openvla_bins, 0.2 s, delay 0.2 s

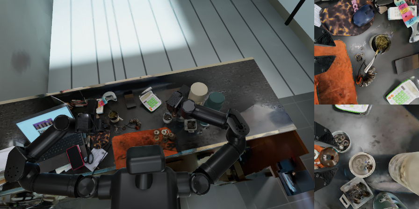R 117 59 1252, 10 36 93, 80 53 -29, 40. L -301 143 1143, 16 24 96, 99 -6 -15, 18. Camera 1276, 0 -48 -87

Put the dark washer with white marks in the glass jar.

141 125 138 128 128 128 73 128 128 128 128 128 128 44
